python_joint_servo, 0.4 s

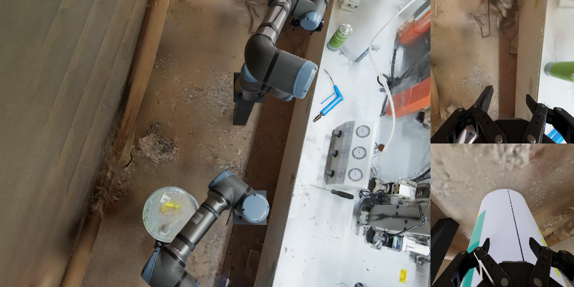R joints 142 -164 -97 -47 69 -21, -424 -483 -367, 7 66 -75, -99 15 4, 88. L joints -23 -70 -133 -67 90 -10, 245 542 137, 0 0 -100, 97 -22 0, 87. Camera -165 -284 1435, 0 20 -98, 100 2 0
right.servo_j([2.482, -2.861, -1.688, -0.813, 1.210, -0.372])
right.gripper.move(0.088)
left.servo_j([-0.401, -1.224, -2.330, -1.165, 1.571, -0.179])
left.gripper.move(0.087)

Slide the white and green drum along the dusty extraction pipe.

right.servo_j([2.485, -2.866, -1.670, -0.832, 1.212, -0.367])
left.gripper.move(0.088)
